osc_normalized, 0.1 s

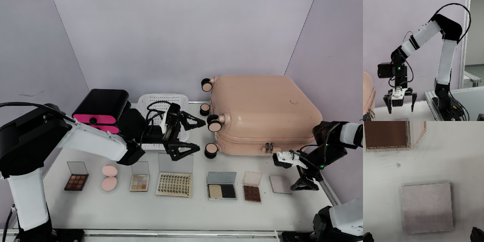R 209 -395 77, 4 37 -93, 99 -16 -2, 88. L 194 -44 310, -23 -94 24, -97 24 0, 91. Camera -166 0 682, 75 1 -67, 1 -100 0

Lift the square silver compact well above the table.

[-0.002, -0.004, 0.001, 0.000, 0.000, 0.000, -0.93, 0.001, 0.003, 0.000, 0.000, 0.000, 0.000, -1.00]
